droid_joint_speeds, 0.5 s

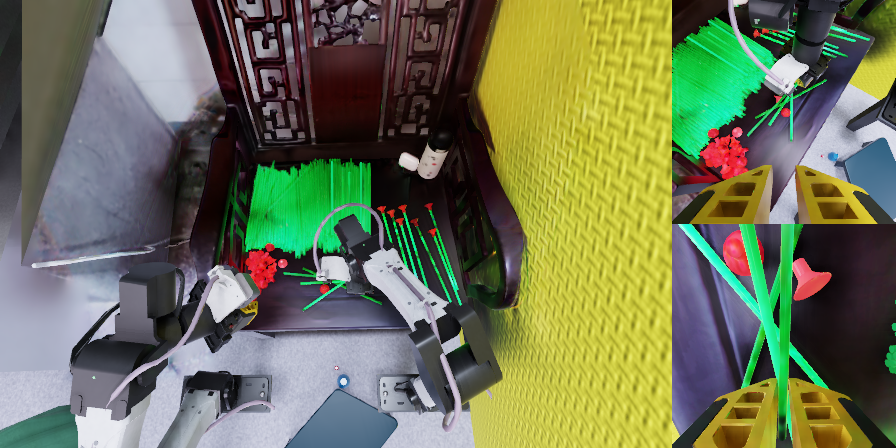R joints 27 98 60 -50 -5 -59, 261 -81 37, 0 10 -99, 100 -7 -1, 5. L joints -6 52 71 -77 33 39, 172 121 281, 39 -58 -71, -82 -58 2, 13. Camera 75 -45 906, 36 1 -93, -1 -100 -2

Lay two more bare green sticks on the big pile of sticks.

[0.00, -0.02, 0.10, -0.22, -0.01, 0.00, 1.00, 0.00, 0.00, 0.00, 0.00, 0.00, 0.00, 0.87]
